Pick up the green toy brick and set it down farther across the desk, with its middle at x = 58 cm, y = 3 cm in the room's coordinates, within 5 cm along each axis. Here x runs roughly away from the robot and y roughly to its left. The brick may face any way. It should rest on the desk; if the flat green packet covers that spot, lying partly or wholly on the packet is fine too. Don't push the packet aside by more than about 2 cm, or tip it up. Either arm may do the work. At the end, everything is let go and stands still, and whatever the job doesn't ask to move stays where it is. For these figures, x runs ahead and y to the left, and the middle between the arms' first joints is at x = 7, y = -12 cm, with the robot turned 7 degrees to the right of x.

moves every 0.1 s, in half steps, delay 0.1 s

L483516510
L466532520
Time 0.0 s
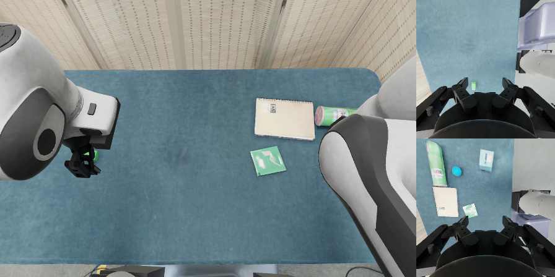C566 R567640293499600497494497400085e559553178 L439639301499600499494499400085e434553184

L446552531
L432568537500504500500
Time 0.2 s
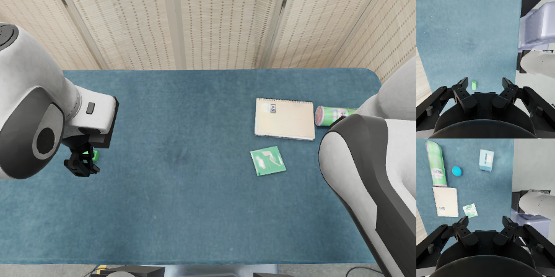C566 R567640293499600497494497400085e559553178 L437640302500600499495499400085e434552185

L427576540
L444562530
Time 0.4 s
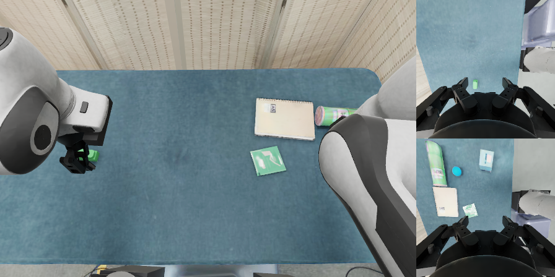C566 R567640293499600497494497400085e559553178 L432644305500600500495500400085e434551189

L444562530
L443562534
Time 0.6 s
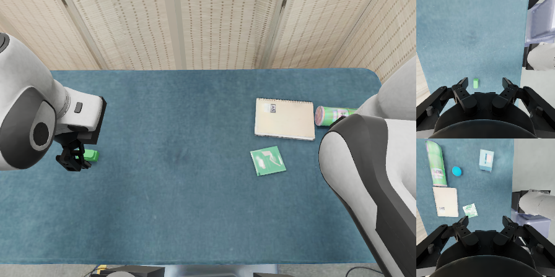C566 R567640293499600497494497400085e559553178 L428648307500600499495499400085e434549193

L434566538
L444556530
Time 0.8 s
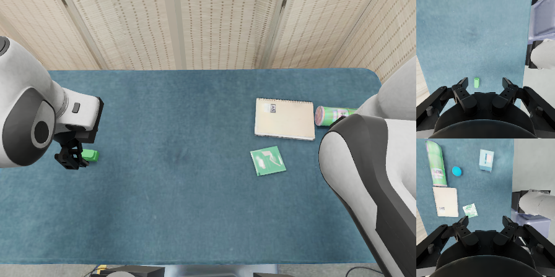C566 R567640293499600497494497400085e559553178 L425652309500600500495500400085e434548197

L441558533499506502500
L438560537499506502500
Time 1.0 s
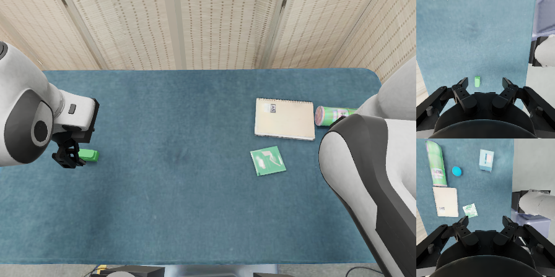C566 R567640293499600497494497400085e559553178 L420656311500600500495500400085e433547202

L432566542499506502500
L440556535
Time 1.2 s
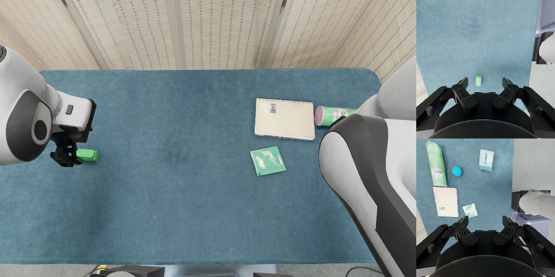C566 R567640293499600497494497400085e559553178 L417660313501600500494500400085e433546207

L440560537
L439564539
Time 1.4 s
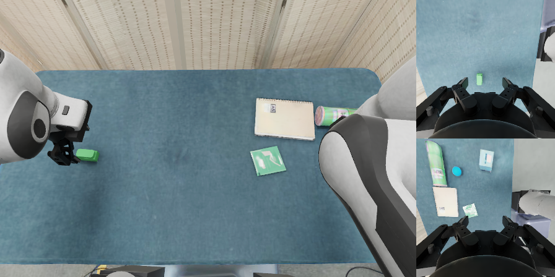C566 R567640293499600497494497400085e559553178 L413664315501600500493500400085e432545212

L434570542499506502500
L445562535
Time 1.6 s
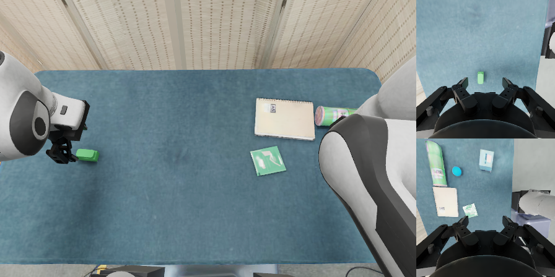C566 R567640293499600497494497400085e559553178 L409668318500600500493500400085e431545218

L447568533
L451570534
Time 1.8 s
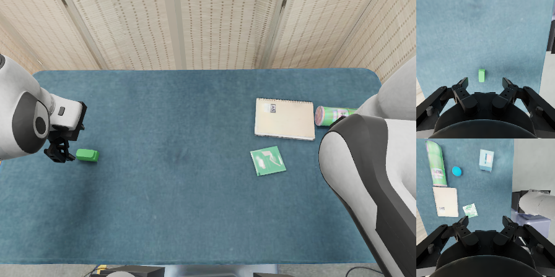C566 R567640293499600497494497400085e559553178 L405672320499600500492500400085e431545224

L455570533
L458566530
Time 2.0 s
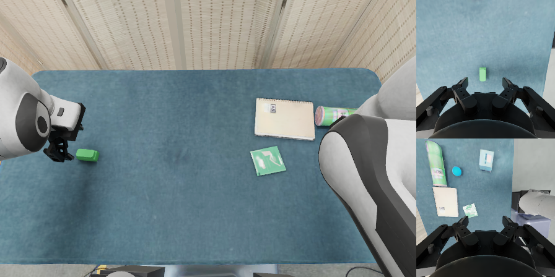C566 R567640293499600497494497400085e559553178 L402676322499600500491500400085e430546230

L468552524
L476544520
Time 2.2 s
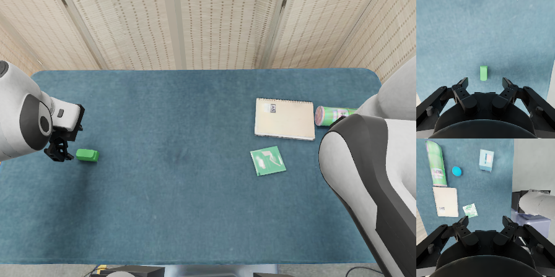C566 R567640293499600497494497400085e559553178 L399681323500600500491500400085e429547235

L483538516
L486536513
